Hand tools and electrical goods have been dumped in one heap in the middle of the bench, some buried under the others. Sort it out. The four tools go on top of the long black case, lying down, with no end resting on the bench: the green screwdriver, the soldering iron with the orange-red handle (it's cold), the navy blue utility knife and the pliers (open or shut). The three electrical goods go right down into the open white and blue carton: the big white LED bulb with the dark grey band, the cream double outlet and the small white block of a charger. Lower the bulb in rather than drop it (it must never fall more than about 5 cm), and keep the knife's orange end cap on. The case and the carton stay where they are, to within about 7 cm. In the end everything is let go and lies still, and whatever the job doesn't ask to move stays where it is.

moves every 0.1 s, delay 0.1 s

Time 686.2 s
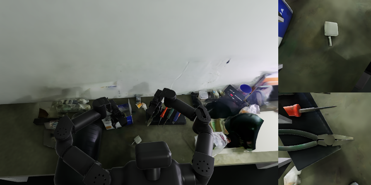C555 R524796409497600502413496549064e587730349 L459783371511598484415501447072e397708322

R498498500 L527521480504539501500
L529523483505540501500
L529525485505539500500
L530525485504539499500
L529525486504539499500
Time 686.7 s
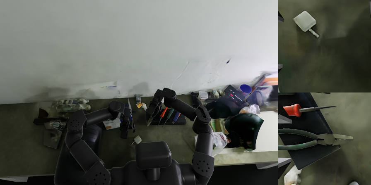C555 R524796409496600503413496549064e587730349 L473794363499600491401500515072e408711333

L531525486504539498500
L529523487503536498495
L527521487502533497495
L520515490502524498500e519519507
L514510492501516498500e512516503
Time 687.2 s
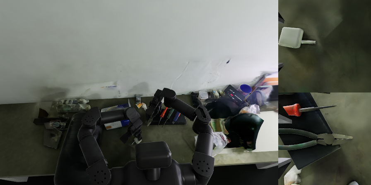C555 R524796409496600503413496549064e587730349 L487805357499600499430500571068e423717342

L508505496500508499500
L504502498
hold
hold
hold
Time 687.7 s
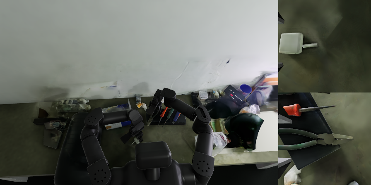C555 R524796409496600503413496549064e587730349 L490807356500600500438500578068e426721342

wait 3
L500507500
L501515500
L501524499
L501529499499499499500
L500526498
L501519498
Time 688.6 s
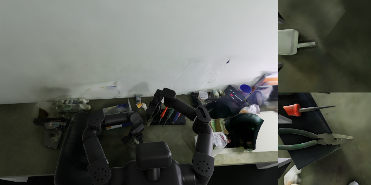C555 R524796409496600503413496549064e587730349 L490817357500600500438500578068e427727342

L501514499
L501512499
L500508499500500500460
L500503500500500500460
L500500500500499500460
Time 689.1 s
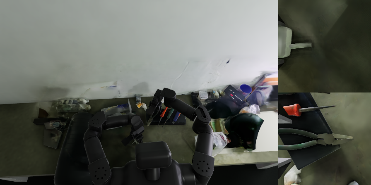C555 R524796409496600503413496549064e587730349 L490823356500600500438500578052e428730341

L500500500500499500460
L500500500500500500460
L500500500500500500460
L500490500
L500479500
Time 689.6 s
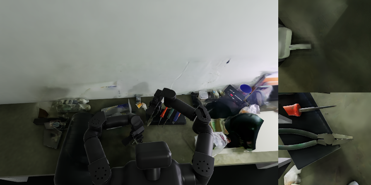C555 R524796409496600503413496549064e587730349 L490822356500600499437501578048e428729342

L500464502
L500454502
L500456503
L500464503
L500481502
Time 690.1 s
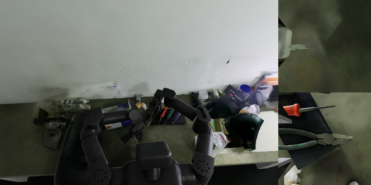C555 R524796409496600503413496549064e587730349 L490805356500600499437501578048e425720342

L499493502
hold
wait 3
L497491506503503498490
L495482511506506496490
L493467521510510493490
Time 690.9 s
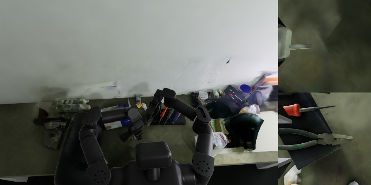C555 R524796409496600503413496549064e587730349 L489800358502600502440499580048e423717341

L491457527513513490490
L490451531515513488490
L490451530514513487490
L490454529512513487490e467492477
L490457529511512488490e467485475
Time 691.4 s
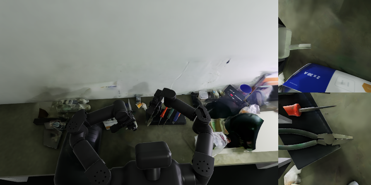C555 R524796409496600503413496549064e587730349 L483779371522595521458489590048e409713333

L487459533511512491490
L485462535510512493490
L482470540508513497490
L477477545507514501490
L474493549506513506490
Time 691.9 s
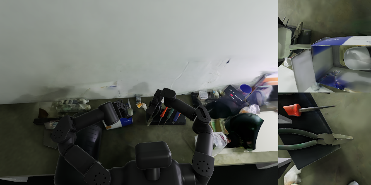C555 R524796409496600503413496549064e587730349 L476760389539587529479478595048e398707323

L473505551507511510490
L480526540505509509490
L485540529503507507490
L492554513500503504490e506512508
L497557503e505514506
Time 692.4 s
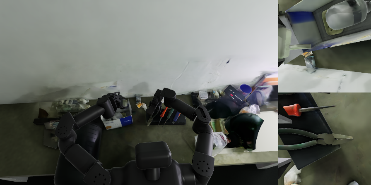C555 R524796409496600503413496549064e587730349 L465769409533589532499467594048e400707325

L499558498
L499558498
L500556497
L500554497
L500544498
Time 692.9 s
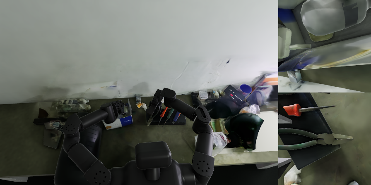C555 R524796409496600503413496549064e587730349 L465796410533589531500467594048e402716328

L500534498
L501523499
L501518499e505503504
L500510500500500500514e503500503
L499503500500500500511
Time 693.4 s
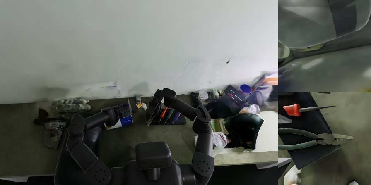C555 R524796409496600503413496549064e587730349 L465809409533589531499468595048e405722329

L500499501500500500509
hold
hold
hold
hold
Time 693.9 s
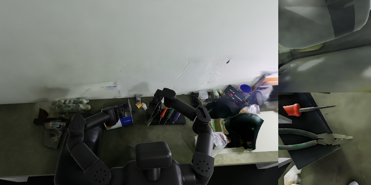C555 R524796409496600503413496549064e587730349 L465810409532590531499468595057e405721330

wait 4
L500492500
L500483500
L500468501
L500459501
L501449502
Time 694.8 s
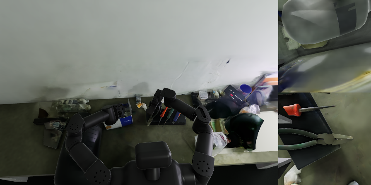C555 R524796409496600503413496549064e587730349 L465802409532590530500469595057e404717329

L500445501
L500446502
L500450502
L500461501e498477496
L500470501e499481497
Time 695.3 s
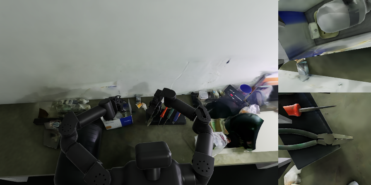C555 R524796409496600503413496549064e587730349 L465777409533590530499469595057e401707327

L499486500
L500496499
hold
hold
hold
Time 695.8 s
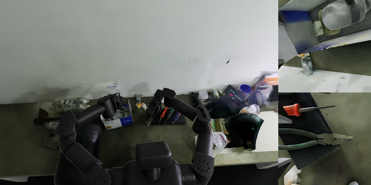C555 R524796409496600503413496549064e587730349 L465771409533589531499468595057e401703326

hold
hold
hold
hold
hold
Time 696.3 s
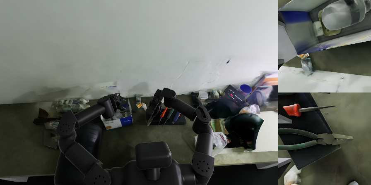C555 R524796409496600503413496549064e587730349 L465771409532590530500468595057e401703326

hold
hold
hold
hold
hold
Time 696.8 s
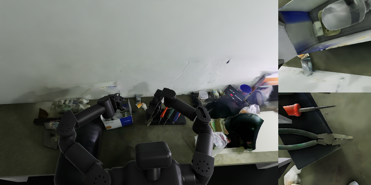C555 R524796409496600503413496549064e587730349 L465771409532590530500468595057e401703326

done
